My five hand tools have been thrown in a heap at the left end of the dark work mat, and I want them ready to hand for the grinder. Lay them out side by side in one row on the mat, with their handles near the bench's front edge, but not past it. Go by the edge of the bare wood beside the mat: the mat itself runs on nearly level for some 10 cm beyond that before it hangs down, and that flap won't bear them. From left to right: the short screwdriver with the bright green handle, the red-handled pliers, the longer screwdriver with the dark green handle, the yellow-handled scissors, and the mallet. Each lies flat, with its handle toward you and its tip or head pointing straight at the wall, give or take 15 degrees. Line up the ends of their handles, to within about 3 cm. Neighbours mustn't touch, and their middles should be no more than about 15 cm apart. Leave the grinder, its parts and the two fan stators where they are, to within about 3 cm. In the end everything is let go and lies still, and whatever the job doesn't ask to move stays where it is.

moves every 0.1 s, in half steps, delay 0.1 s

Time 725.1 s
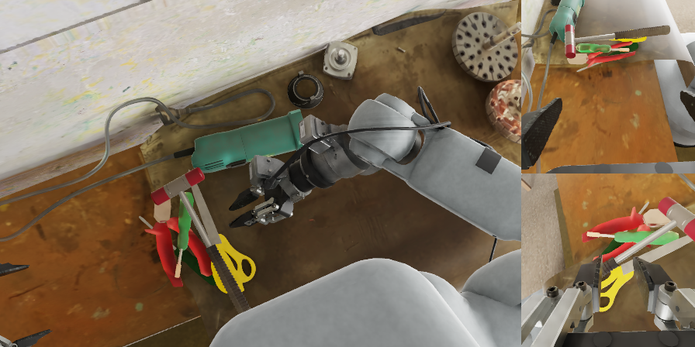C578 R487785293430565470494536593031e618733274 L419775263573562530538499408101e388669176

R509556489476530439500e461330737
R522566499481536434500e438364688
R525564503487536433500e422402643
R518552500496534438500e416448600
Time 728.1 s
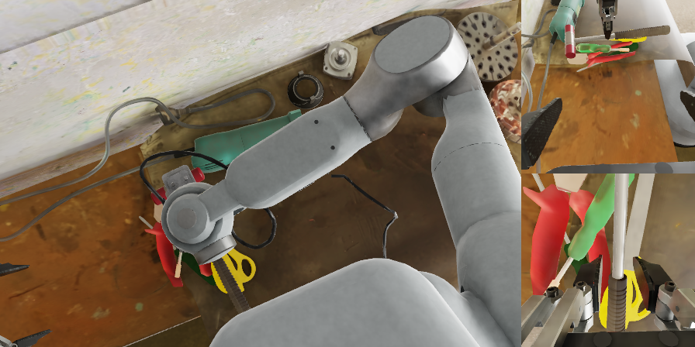C578 R474807289499600504586499550031e555709329 L419775263573562530538499408101e388669176

R500518500
R501518496
R502514498e494492503
R502512498e493490505
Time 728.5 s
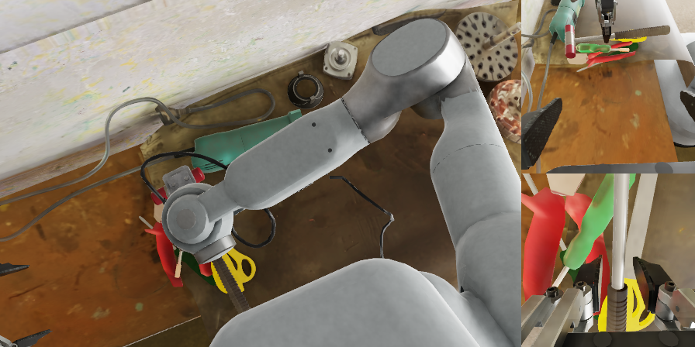C578 R474810289499600504586499550031e554710329 L419775263573562530538499408101e388669176

R501506504500500500469
R500502502500502500469
R500500500500500500481
R500500500500500500489
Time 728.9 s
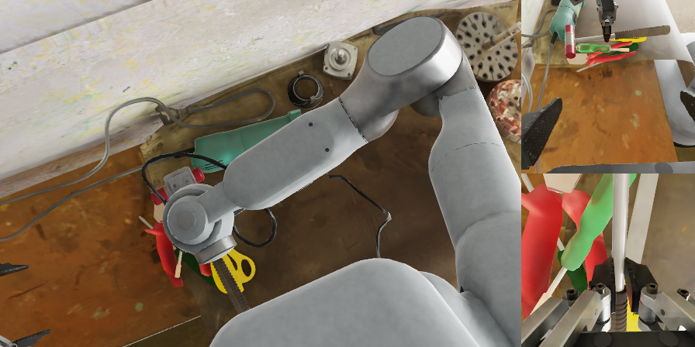C578 R474812289500600503587499550012e553709329 L419775263573562530538499408101e388669176

R500500500500500500489
R500500500500500500489
R500486500
R500472500
R496448501
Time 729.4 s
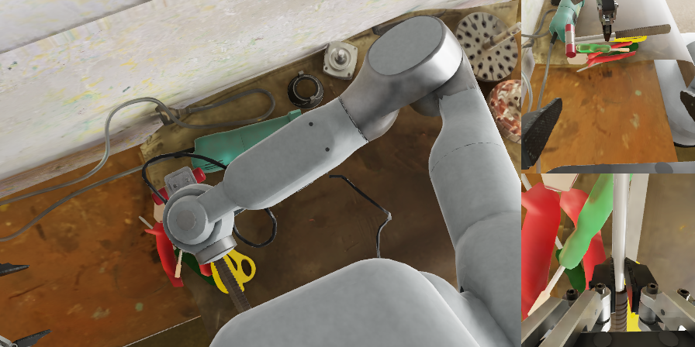C578 R475811289500600503587498550012e553708330 L419775263573562530538499408101e388669176

R494434501
R492420501
R492414499
R490444499
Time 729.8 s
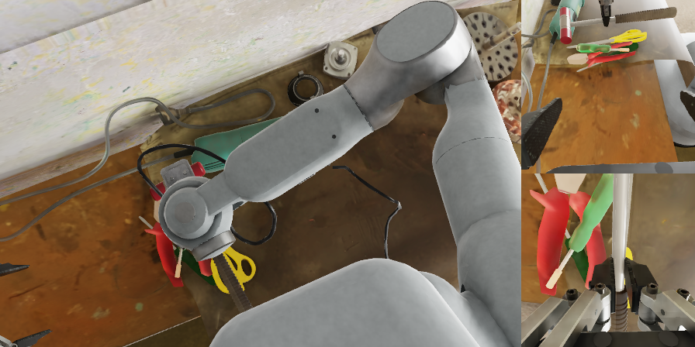C578 R476798289501600503587497550012e554703332 L419775263573562530538499408101e388669176

R492480501
hold
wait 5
R522498515
R546498530498502502490
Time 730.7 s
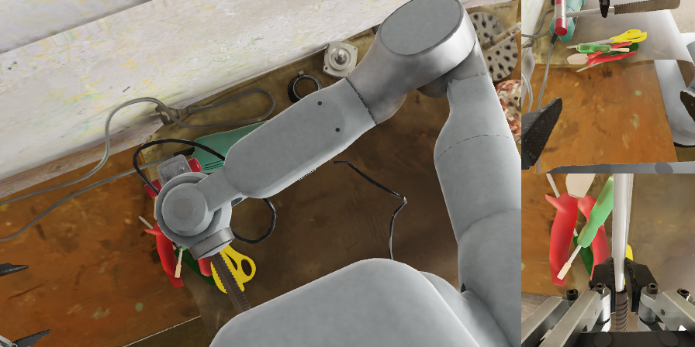C578 R475793289500600503587499550012e556700333 L419775263573562530538499408101e388669176

R560500539
R561500534
R558500531498500502490
R559500535
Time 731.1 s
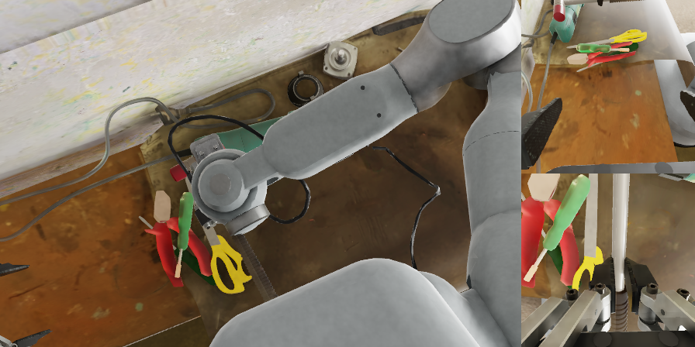C578 R486793297498600502587500549012e570697334 L419775263573562530538499408101e388669176

R561500534498502500490e572470499
R559500535
R561500536500502500490
R559500535498502502490
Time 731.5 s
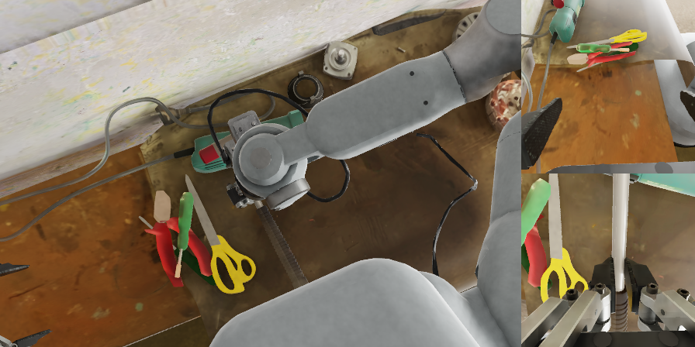C578 R498793304497600501588502548012e585692333 L419775263573562530538499408101e388669176

R559500533
R561500536
R559500535498502500490
R559500535e572492464
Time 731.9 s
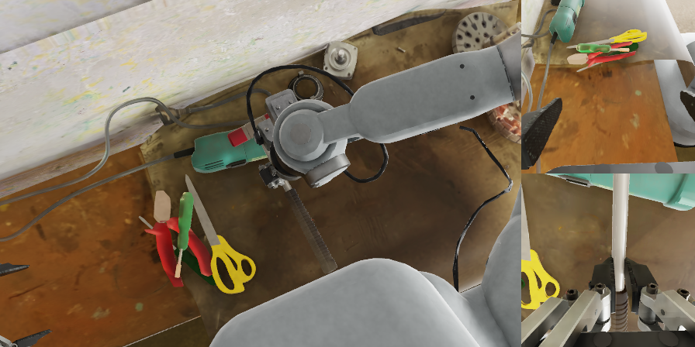C578 R510793312496600500588504547012e600687329 L419775263573562530538499408101e388669176

R559500537e571494460
R559502533498502502490
R557502533
R561502534498504502490
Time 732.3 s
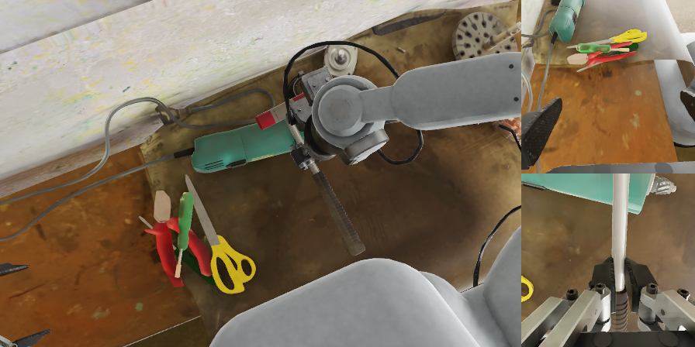C578 R522793319495600499588505547012e614685322 L419775263573562530538499408101e388669176

R560500539
R564502540
R560502539500502500490
R562502538498504500490
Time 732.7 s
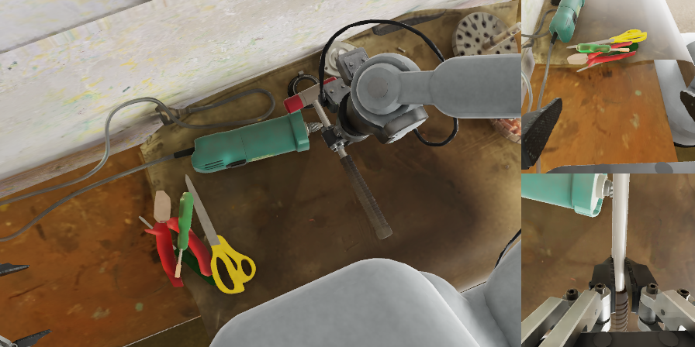C578 R534793326493600498589507546012e624681315 L419775263573562530538499408101e388669176

R562502540
R562502542
R562502540498504502490
R562500540
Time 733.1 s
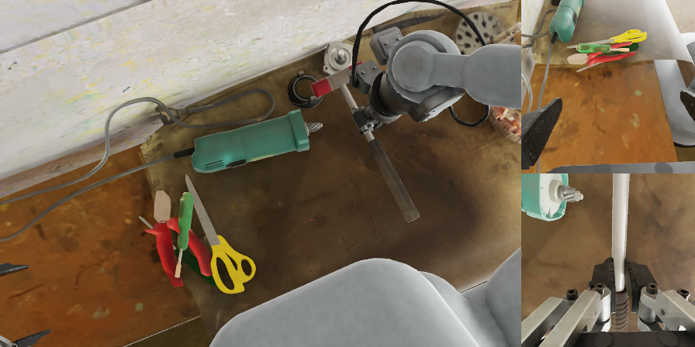C578 R546793333492600497589508545012e631677308 L419775263573562530538499408100e388669176

R564500544
R558500543
R564504542500504500490
R570508541
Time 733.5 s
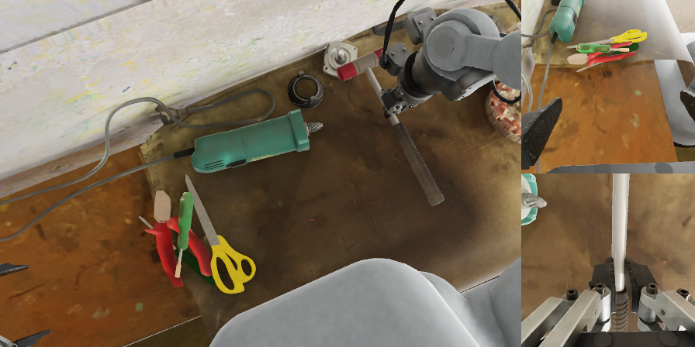C578 R557793340490599496589510544012e633671305 L419775263573562530538499408100e388669176

R568520539
R562528538498502498490e489482511
R548544528e481490523
R544554528500504498490
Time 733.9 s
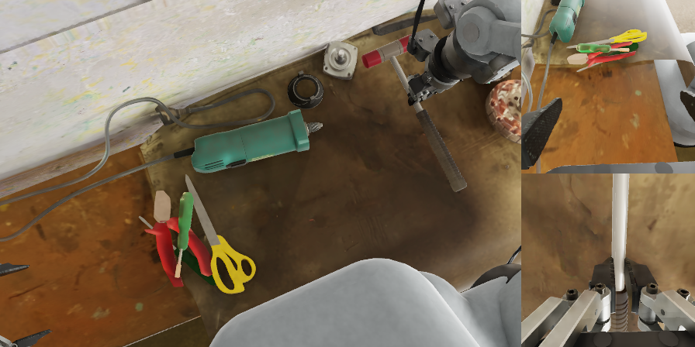C578 R568797347489599495590512543012e632665307 L419775263573562530538499408100e388669176

R530560512
R523556503498502498490
R514546498e465498537
R512528502e469488528
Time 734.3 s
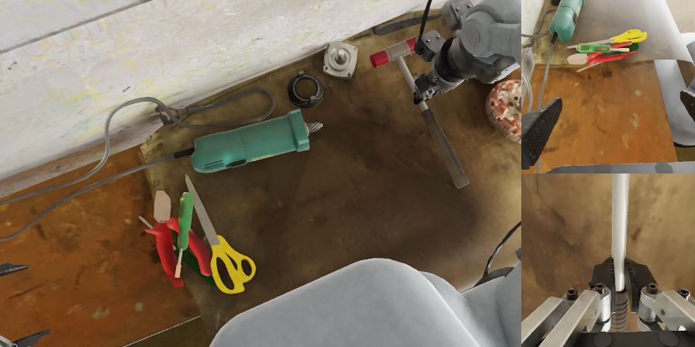C578 R572808350488599495590513541012e627666312 L419775263573562530538499408100e388669176

R512522500
R507522505
R506524499
R506520497e476496519
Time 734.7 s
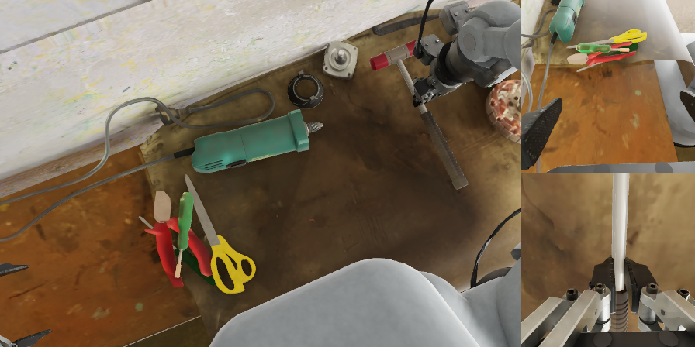C578 R573812350489599495590512541012e623665317 L419775263573562530538499408100e388669176

R502516500e475492521
R506512503
R507512505
R506514501
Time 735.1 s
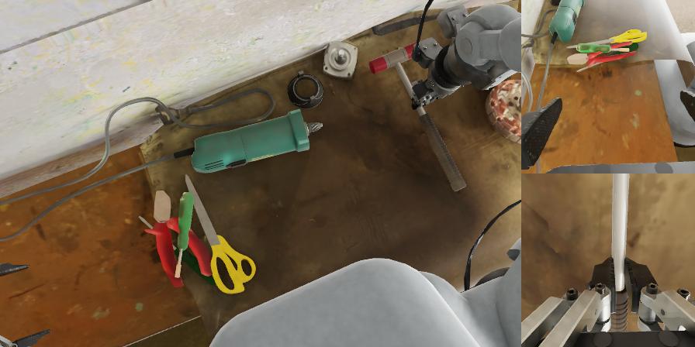C578 R572815350489599495590512541012e619665320 L419775263573562530538499408100e388669176

R504514497
R504508499e483494512
R502504502e485492512
R506500503
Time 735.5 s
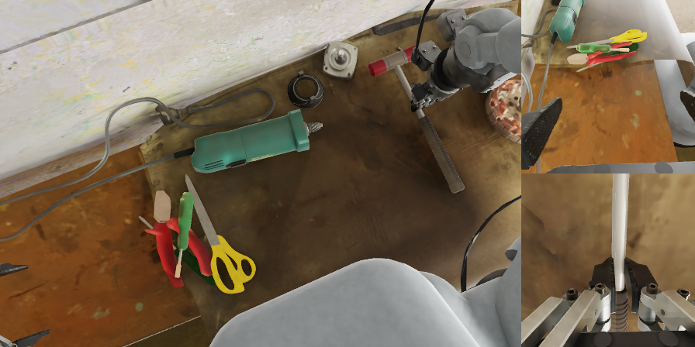C578 R573817350489599495590512541012e617666321 L419775263573562530538499408100e388669176

R504500503
R503500504
hold
hold
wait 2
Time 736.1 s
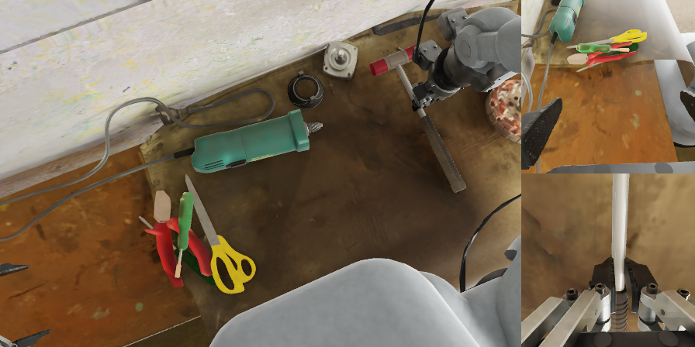C578 R573817350489599495590512541012e616665322 L419775263573562530538499408100e388669176

hold
R500500500500500502521
R500498500500500502521
R500466498500500500517
R495434493500500498505e527458474
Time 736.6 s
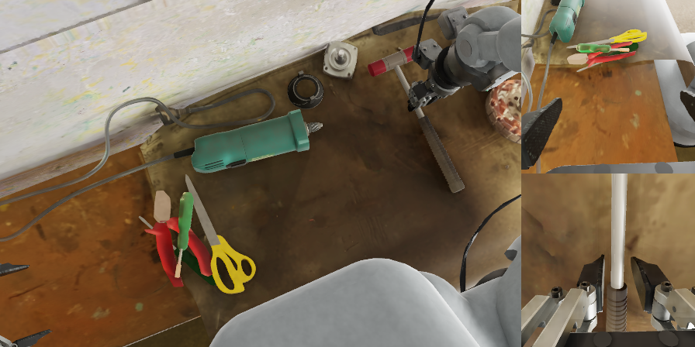C578 R573816351489599495590512541029e617664321 L419775263573562530538499408100e388669176

R465436482498500502500e516460482
R443454469
R444466459497498504500
R438480458495498505500
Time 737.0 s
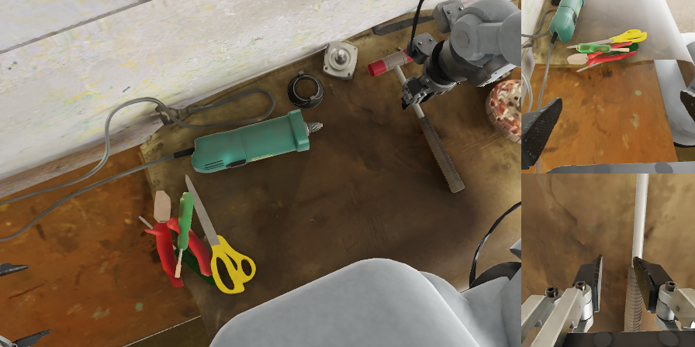C578 R567805347489599494591513541032e619658318 L419775263573562530538499408100e388669176

R436490458e472488520
R432494459497498504500e465490525
R437498452497498504500
R440502455496498503500
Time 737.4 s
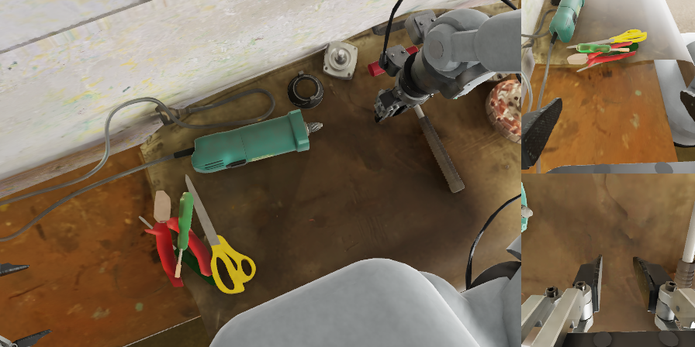C578 R554802341486599493590516540032e615656321 L419775263573562530538499408100e388669176

R433500450494498503500
R458500471
R460502469
R449502464496500503500
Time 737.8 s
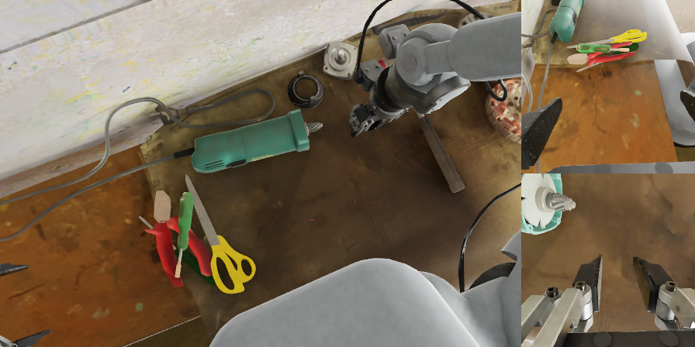C578 R544802334485598491590517540032e609656325 L419775263573562530538499408100e388669176

R433498452495496505500
R436500456
R433502454496498503500
R433500452495498505500e480530515
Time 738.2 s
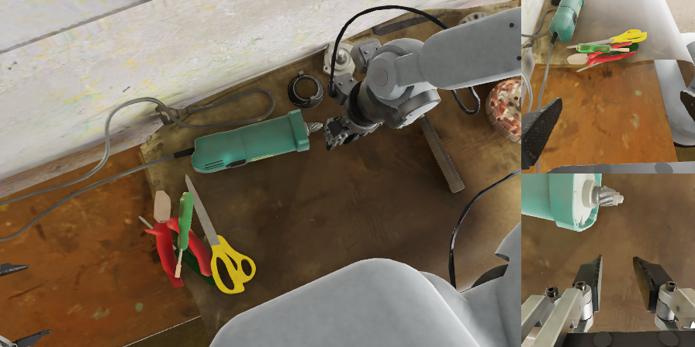C578 R531802327484598489590519540032e603658329 L419775263573562530538499408100e388669176

R462500471e499526504
R460500469
R449502464496500503500
R433500452495498505500
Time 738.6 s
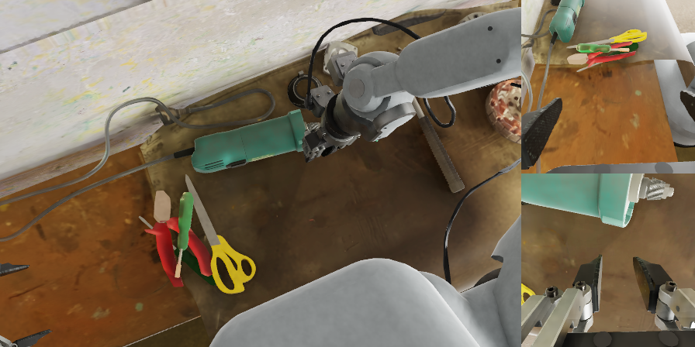C578 R522802322482598487589521539032e599662332 L419775263573562530538499408100e388669176

R436500458e477538511
R435500454496498503500e481546509
R431498453495498505500
R460500471
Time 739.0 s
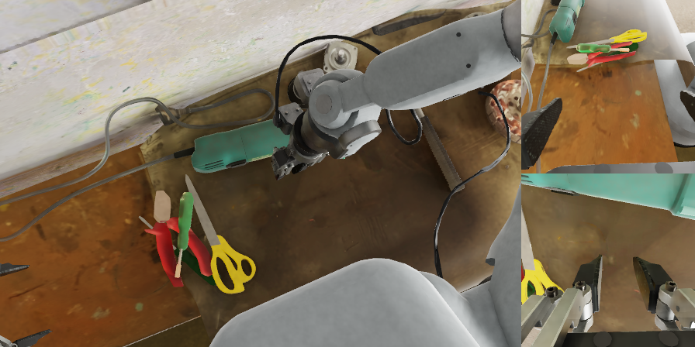C578 R509801314481597485589524539032e593668334 L419775263573562530538499408100e388669176

R460500473496500503500e490532503
R449502466e484544504
R432500457497500504500
R432502459497498504500
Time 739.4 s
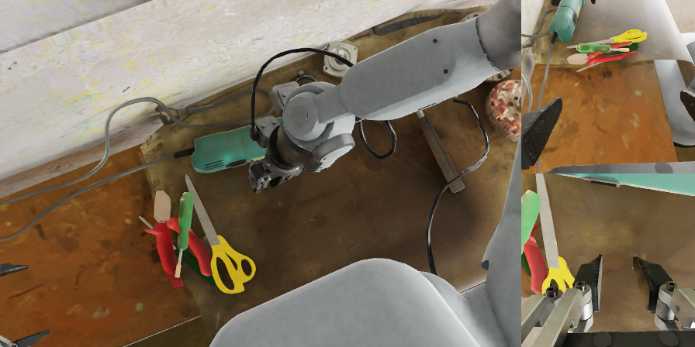C578 R499801308480597484589525539032e587674336 L419775263573562530538499408100e388669176

R438504462497498504500e472552502
R445504467e483560496
R460504473496502503500
R467508478
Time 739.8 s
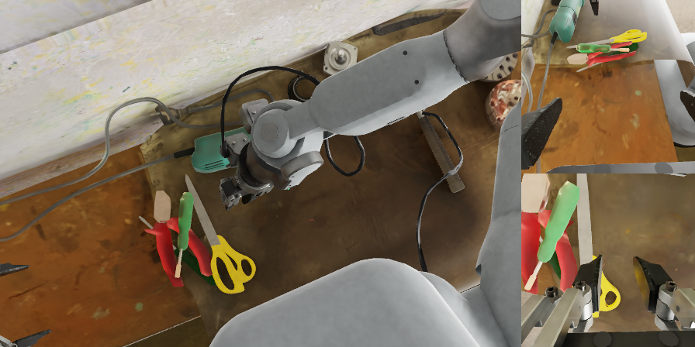C578 R488802301478596482588528539032e581683336 L419775263573562530538499408100e388669176

R474516483498500502500
R478518483e499548490
R482516488e508552487
R482510486
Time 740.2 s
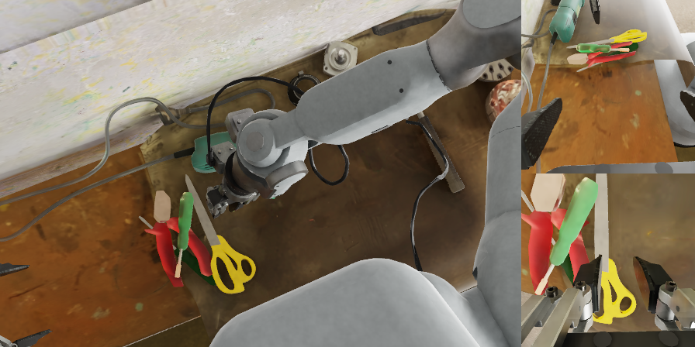C578 R482804298477596481587529540032e578688336 L419775263573562530538499408100e388669176

R487508490
R489508491
R491508493498500502500e509532489
R491506493e513536488
